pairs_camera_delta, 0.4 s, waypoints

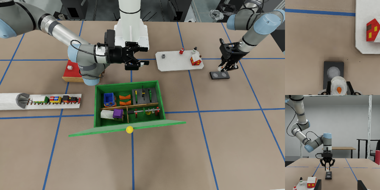R 22 -174 561, 99 0 12, 5 91 -41, 74. L 505 -172 795, -5 41 91, -11 -91 41, 34. Camera 707, 5 -42 -91

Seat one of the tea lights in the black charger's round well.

R: position x=+10 y=-4 z=+4 rotation rx=+0.4 ry=+2.9 rz=-1.2 grip=-1 | L: position x=+0 y=+0 z=+0 grip=-34
